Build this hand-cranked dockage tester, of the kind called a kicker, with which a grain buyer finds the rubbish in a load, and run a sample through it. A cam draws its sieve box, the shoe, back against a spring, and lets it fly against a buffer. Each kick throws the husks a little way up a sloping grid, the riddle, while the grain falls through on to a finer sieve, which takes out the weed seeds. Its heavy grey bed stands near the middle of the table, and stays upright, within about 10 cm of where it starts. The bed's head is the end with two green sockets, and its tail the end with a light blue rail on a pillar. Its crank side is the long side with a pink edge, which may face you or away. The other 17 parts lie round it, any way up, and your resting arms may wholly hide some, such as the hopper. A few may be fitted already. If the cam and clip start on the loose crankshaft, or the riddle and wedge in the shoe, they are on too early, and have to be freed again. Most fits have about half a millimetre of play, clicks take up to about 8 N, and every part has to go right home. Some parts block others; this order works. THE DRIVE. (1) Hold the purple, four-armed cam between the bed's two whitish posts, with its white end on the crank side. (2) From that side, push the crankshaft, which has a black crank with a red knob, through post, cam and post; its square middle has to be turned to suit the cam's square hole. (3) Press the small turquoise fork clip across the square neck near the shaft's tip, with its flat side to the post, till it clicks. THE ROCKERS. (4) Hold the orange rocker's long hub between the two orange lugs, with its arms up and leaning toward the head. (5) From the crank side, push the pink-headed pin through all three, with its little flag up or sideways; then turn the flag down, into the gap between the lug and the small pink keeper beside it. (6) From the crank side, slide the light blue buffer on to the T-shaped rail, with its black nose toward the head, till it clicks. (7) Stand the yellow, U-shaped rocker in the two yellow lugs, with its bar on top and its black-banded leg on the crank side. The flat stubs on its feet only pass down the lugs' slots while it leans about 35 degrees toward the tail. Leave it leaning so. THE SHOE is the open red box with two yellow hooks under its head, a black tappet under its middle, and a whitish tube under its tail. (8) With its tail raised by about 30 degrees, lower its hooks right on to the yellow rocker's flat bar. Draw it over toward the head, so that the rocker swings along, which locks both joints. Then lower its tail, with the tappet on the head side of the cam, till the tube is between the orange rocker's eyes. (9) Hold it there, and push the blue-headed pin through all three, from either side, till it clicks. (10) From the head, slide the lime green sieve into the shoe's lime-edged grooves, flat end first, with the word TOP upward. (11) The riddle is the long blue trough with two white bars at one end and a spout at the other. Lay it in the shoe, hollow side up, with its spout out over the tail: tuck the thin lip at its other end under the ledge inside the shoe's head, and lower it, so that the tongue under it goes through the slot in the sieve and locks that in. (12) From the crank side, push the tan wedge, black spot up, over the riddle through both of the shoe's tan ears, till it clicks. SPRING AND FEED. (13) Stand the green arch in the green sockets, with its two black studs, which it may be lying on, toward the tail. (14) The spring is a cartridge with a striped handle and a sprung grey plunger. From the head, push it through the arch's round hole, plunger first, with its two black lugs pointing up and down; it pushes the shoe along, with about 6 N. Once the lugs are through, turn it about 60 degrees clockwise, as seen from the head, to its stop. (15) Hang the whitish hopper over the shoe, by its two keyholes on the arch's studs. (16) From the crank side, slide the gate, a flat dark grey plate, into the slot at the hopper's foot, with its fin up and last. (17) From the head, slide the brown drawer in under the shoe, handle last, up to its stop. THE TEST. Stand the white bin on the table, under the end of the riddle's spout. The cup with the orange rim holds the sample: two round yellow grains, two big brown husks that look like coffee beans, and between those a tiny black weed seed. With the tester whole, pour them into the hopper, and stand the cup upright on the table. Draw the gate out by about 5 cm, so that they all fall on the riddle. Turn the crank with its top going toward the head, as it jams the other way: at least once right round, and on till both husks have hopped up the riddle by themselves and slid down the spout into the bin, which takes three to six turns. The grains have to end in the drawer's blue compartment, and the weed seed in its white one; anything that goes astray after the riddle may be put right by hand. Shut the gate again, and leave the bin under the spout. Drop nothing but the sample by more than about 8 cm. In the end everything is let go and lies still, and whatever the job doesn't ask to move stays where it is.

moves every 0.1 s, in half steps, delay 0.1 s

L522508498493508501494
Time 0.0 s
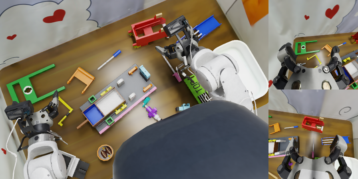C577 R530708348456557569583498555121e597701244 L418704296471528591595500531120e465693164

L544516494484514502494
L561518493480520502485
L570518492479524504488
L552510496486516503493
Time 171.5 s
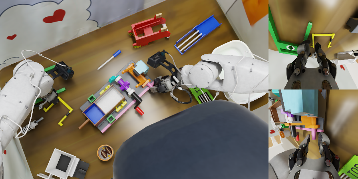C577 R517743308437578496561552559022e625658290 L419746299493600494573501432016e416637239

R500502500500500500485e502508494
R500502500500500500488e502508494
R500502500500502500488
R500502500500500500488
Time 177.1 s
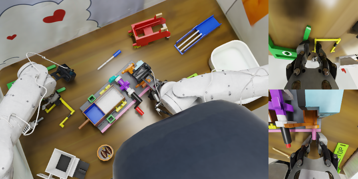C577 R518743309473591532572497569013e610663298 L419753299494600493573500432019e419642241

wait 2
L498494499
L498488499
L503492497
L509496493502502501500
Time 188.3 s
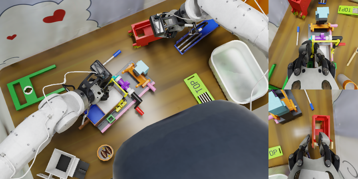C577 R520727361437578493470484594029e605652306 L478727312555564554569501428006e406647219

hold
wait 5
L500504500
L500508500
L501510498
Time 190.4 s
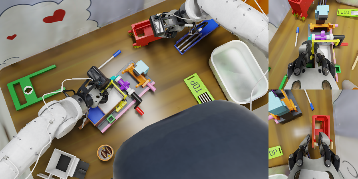C577 R520727361437578493470484594029e605652306 L478731311560555559569502428006e407651217

L496502494506500492495
L495502496506500492495
L494502493508500492495
L495502496
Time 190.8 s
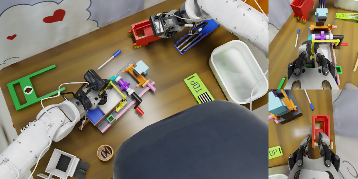C577 R520727361437578493470484594029e605652306 L477730311562549561569501428006e407653215

L497504497
hold
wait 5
R489512500 L499502497500500500514
R477524497501498498500 L499500497500500500512
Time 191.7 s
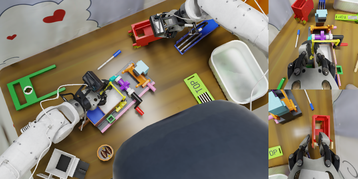C577 R520727361437578493470484594029e605652306 L477731310563546562570502428007e406654214

R476530494 L500496500500500500509
R481528494 L501492503
R484526498e479494509 L494482493
R484526498e476492510 L485476485
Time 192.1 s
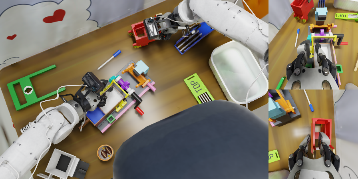C577 R515732360438578493470484594029e600653307 L476731309563547562569501428016e406653213

R494514500 L472464473499500502500
R500504500 L465456464495500507500
L472460473
L474460474495500507506
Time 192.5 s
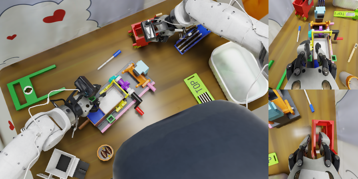C577 R514735359438578493469484594029e598653308 L471726304562550561570502428016e402648207

Re495482507 L468458463489500511506
Re494480508 L463450463489500511500
L465450464492502510500
L470454468492502510500
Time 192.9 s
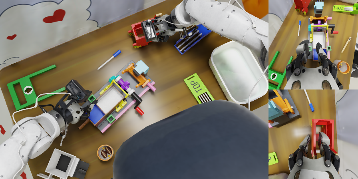C577 R514735360438578493469484594029e598650309 L463719295557560556569501428022e399639198

L475462477494500508500
L483466484498500506500e499488467
Re492482508 L488474488497500503500e499494476
Re492480508 L493478491497500503500
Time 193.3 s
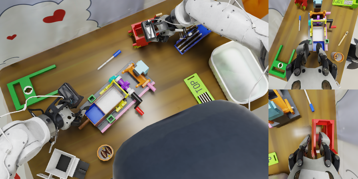C577 R514735359438578493470484594029e597650309 L457713289554567552569501427022e397635190

L492480492
L493480495501500503500
L493484495498500504500
L497482497
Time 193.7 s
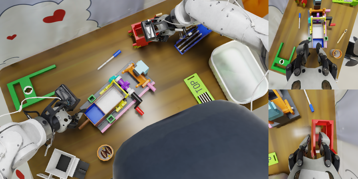C577 R514735360438578493469484594029e597648309 L455711286552569550569501427022e397633187

L496482498499500502500
Re491482507 L495484496
Re491484505 L500486500
L501490503
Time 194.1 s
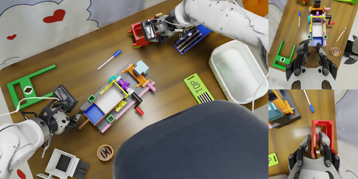C577 R514735360438578493470484594029e596647310 L454709285551571549569500427022e397632186

L503492503
L503492503
L503492503
L503492503
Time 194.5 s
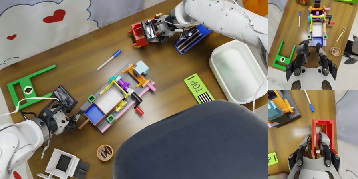C577 R514735359438578493469484594029e596646310 L453709285551571549569500427022e397632185

L503494503
L501496503
hold
hold
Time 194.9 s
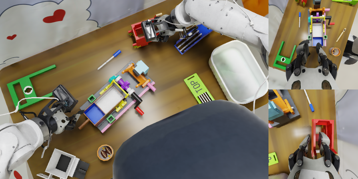C577 R514735360438578493469484594029e596646310 L454708285551571549569501427022e397632185

hold
hold
hold
hold
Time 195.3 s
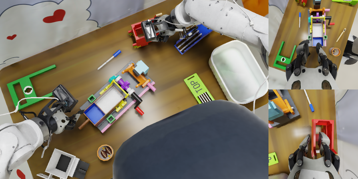C577 R514735360438578493469484594029e596646310 L454708285551571549569501427022e397632185

hold
hold
hold
hold
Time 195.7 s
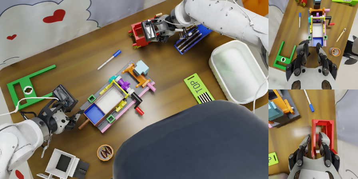C577 R514735360438578493469484594029e596646310 L454708285551571549569501427022e397632185

hold
hold
hold
hold
